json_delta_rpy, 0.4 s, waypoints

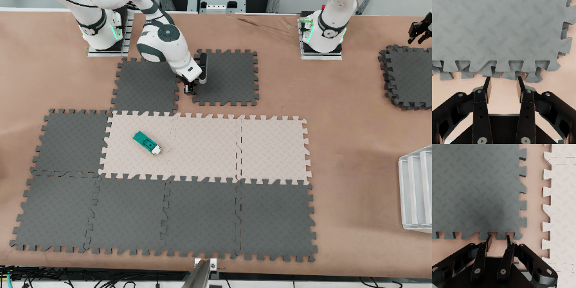R 263 -82 20, -1 13 -99, 100 -1 -1, 42. L 40 916 81, 7 0 -100, -3 -100 0, 42. Camera 872 45 1041, -32 -2 -95, -2 100 -1

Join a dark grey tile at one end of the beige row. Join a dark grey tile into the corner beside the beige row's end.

{"right": {"position": {"x": 3.3, "y": 0.1, "z": -5.3}, "rotation": {"roll": -0.6, "pitch": -0.3, "yaw": 0.9}}, "left": {"rotation": {"roll": 0.0, "pitch": 0.1, "yaw": 0.1}}}
